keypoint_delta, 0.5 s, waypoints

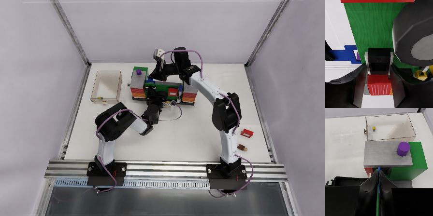R -64 716 606, -96 25 12, 12 -2 99, 3. L -66 812 578, 11 0 99, 0 100 0, 39. Camera 956, 0 87 50, 100 1 0

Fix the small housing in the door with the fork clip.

R500529502501502503500502494 L498500503503460501503539500
